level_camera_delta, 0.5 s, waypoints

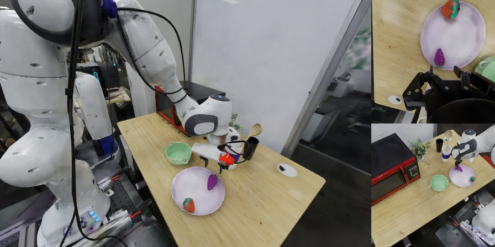R 129 507 453, 3 100 0, -82 3 57, 68. Camera 606, 0 51 86, 100 0 0

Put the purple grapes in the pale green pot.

R501525498500498503501
